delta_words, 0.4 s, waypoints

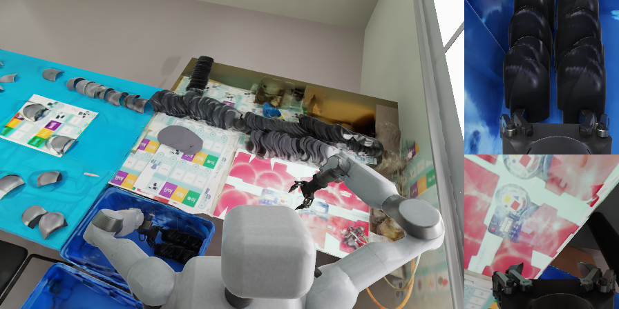R 293 1134 512, -49 86 -11, 20 0 -98, 89. L -372 1505 430, 36 93 -10, -26 0 -96, 78. Camera 1332, 1 83 56, 100 -1 0

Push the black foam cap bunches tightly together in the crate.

R tipaway 0 close 1 L left 15 up 13 away 6 tipaway 0 open 1
